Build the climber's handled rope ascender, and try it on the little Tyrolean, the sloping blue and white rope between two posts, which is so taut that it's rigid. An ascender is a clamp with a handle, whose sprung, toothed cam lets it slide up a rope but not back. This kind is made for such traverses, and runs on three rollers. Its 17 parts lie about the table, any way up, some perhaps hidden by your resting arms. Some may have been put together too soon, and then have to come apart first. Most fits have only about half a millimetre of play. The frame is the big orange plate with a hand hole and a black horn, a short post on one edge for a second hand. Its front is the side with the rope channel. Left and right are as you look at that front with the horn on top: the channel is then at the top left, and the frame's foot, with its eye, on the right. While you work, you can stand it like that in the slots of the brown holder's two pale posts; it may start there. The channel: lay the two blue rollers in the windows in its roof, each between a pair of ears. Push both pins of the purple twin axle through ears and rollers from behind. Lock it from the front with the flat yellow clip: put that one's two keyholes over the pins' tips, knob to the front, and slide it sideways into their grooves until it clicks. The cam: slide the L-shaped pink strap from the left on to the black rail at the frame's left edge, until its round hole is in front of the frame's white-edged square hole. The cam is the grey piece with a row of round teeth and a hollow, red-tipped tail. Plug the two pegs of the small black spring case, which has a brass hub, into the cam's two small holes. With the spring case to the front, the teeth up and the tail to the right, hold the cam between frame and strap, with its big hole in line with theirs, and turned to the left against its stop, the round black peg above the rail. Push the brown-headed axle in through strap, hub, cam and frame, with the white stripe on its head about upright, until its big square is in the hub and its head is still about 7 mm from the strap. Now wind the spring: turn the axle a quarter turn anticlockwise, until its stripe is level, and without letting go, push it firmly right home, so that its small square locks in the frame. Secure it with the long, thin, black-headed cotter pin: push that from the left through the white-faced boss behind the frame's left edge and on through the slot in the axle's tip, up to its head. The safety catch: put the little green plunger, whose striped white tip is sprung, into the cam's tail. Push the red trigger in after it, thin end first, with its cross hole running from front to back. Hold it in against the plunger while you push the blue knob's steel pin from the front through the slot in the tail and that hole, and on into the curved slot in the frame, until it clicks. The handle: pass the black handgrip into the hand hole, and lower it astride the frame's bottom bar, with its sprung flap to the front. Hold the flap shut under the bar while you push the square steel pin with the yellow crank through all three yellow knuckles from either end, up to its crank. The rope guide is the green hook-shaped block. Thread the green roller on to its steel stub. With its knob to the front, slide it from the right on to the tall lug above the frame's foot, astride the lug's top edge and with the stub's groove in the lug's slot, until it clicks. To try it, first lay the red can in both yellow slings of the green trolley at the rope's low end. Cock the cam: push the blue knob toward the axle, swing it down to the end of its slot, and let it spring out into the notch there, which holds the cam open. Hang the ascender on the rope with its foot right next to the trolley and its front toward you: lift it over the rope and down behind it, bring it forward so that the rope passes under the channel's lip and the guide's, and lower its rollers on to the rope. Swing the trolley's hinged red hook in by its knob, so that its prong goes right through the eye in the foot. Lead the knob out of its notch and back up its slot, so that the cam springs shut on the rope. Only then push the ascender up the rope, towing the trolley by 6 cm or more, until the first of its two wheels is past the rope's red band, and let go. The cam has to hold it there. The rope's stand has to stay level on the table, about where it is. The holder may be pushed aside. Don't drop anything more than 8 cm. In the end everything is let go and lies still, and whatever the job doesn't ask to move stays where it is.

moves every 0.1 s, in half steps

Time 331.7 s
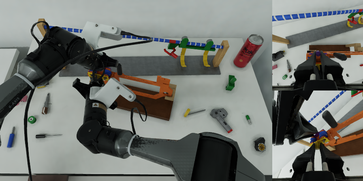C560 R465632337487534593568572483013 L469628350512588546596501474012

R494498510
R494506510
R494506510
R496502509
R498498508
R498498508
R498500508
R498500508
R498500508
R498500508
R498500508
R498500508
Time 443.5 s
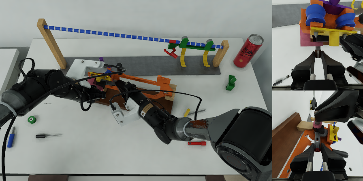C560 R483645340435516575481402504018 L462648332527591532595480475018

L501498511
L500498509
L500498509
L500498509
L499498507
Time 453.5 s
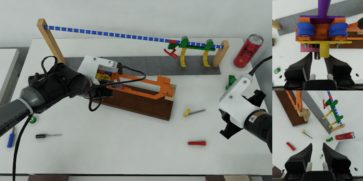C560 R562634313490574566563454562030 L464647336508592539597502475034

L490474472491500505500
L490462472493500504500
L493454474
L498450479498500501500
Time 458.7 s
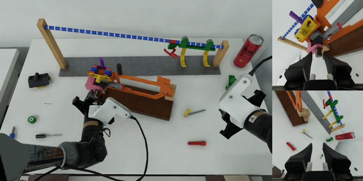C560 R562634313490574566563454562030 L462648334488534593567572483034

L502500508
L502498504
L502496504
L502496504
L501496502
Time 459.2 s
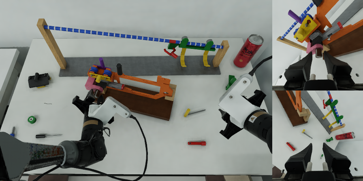C560 R562634313490574566563454562030 L462648334488534593567572483034

L503496501
hold
hold
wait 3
L498500501503500501474
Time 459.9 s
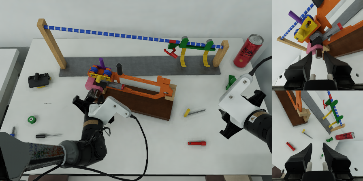C560 R562634313490574566563454562030 L463648335488533594568571483028

L498500501503500501474
L498498501501500502486
L497498499501500502491
L498498501501500502491
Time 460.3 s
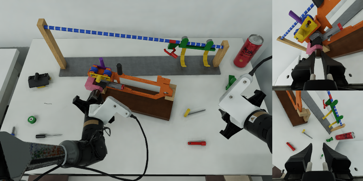C560 R562634313490574566563454562030 L463648335488533594568571483018

L500498500501500502491
L500498500
L500498500
L497500495
L497500490
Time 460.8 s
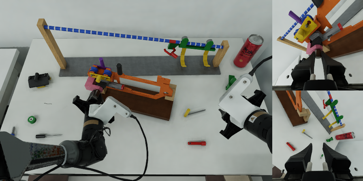C560 R562634313490574566563454562030 L463648335488533594568572483018

L498498488
L498498488
L499498489
L499498494
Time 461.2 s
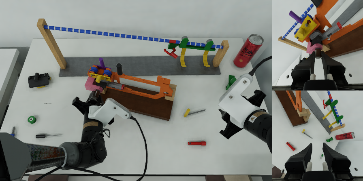C560 R562634313490574566563454562030 L462648334488532594567573484018

L499498494
L499498494
L500498496
L500498496
hold
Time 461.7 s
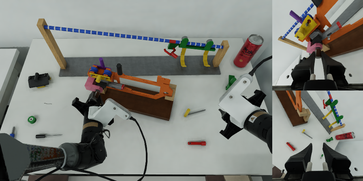C560 R562634313490574566563454562030 L462648333488533594567572484018

hold
hold
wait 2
L507514496490504485490
L512530493479508473490
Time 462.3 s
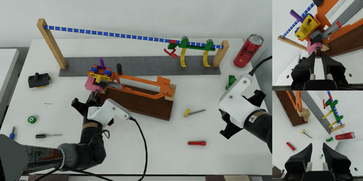C560 R562634313490574566563454562030 L462648333489534593570569483018

L512528493477508465490
L512526493479508464490
L512524493479508464490
L512524493479508464490
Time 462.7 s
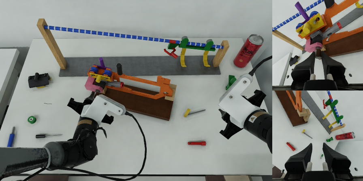C560 R562634313490574566563454562030 L462648333498542591583551478018

L512524493479508464490
L513522495480508466490
L512520496480506466490
L511520494480506466490
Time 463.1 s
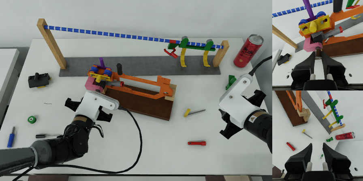C560 R562634313490574566563454562030 L462648333508547588592530475018

L509518495481506465490
L507514496484504465490
L505510497484504465490
L504506500487504466490
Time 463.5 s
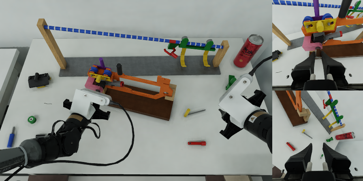C560 R562634313490574566563454562030 L462649333519549585596509473018

L504502503489504463490
L503496505491502462490
L506490506493502461490
L506484508494502458490
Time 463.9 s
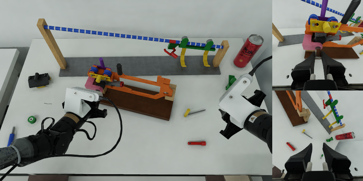C560 R562634313490574566563454562030 L462649333530548582595487472018

L509480509497502456490
L509474509498504454490
L510470511499504451490
L513466511499504451490
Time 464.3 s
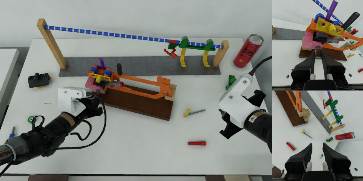C560 R562634313490574566563454562030 L462649332542545579589463474018

L513464511501504450490
L515462510501504450490
L511466512500504453490
L508470511498502454490
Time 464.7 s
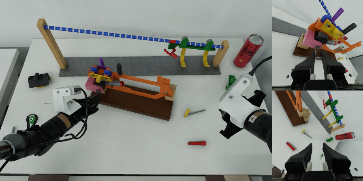C560 R562634313490574566563454562030 L463649332551540576578441478018

L507476512500502466490
L502482512500500479490
L500488513502498487490
L499494514500498491490
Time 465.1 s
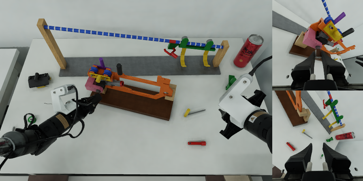C560 R562634313490574566563454562030 L463649332555537575572433480018

L499498514500496491490
L496498514501496493490
L498498513
L496498514
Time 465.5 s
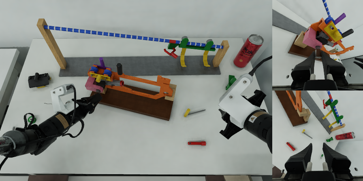C560 R562634313490574566563454562030 L463649332556536574570431481018

L498498513
L498498513
L498498513
L498498513
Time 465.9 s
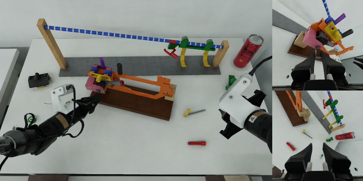C560 R562634313490574566563454562030 L463649332557535574569430481018

L497498511
L497498511
L497498511
L497498511
L497498511
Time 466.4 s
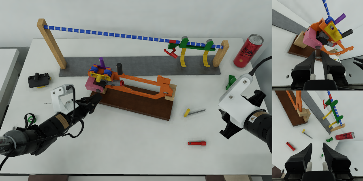C560 R562634313490574566563454562030 L463649332557535575569430481018

L497498511
L497496511
L497496511
L497498511
L493496508499498503490
L489496506500498504490
L492492511
L496486518504498503490
L498486522
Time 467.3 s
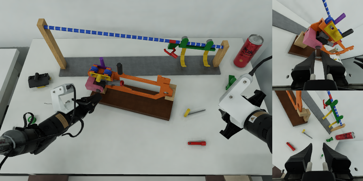C560 R562634313490574566563454562030 L463649332557536574570431480018

L498488526
L500488530
L501490531
L501490527
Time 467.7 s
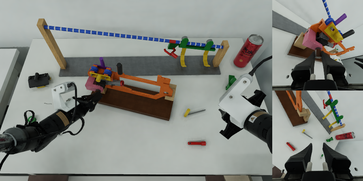C560 R562634313490574566563454562030 L463649334557536574570431480018

L500490521
L499490519
L498490517
L498490517
L498490517
L499490519
L499490519
L498490517
L498490517
L498490517
L498490517
L499490519
L492500520495494496490
L486510521488492490490
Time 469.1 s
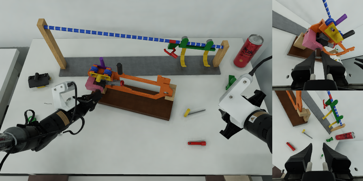C560 R562634313490574566563454562030 L463649334557536574569430481018

L488512520490492498490
L490512515494494510490
L495492516506494515490
L503470519516496514490
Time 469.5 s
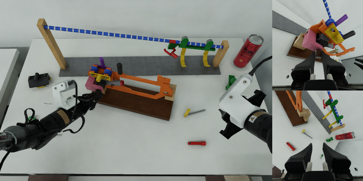C560 R562634313490574566563454562030 L463649335556537574570432481018

L503466519515498503490
L500460518516500492490
L495474516508500485490
L491486516499498480490
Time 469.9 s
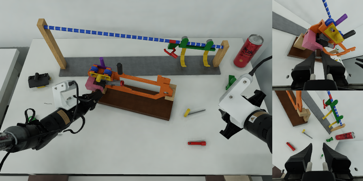C560 R562634313490574566563454562030 L463649335557537574570431480018

L490506515493494490490
L489524513488492504490
L490516515496492514490
L492510515501492522490
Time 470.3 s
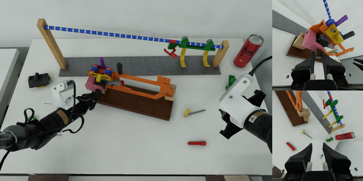C560 R562634313490574566563454562030 L463649335557536573569430481018

L500484518510496515490
L509460518519500506490
L506468520513500500490
L501476520510498497490
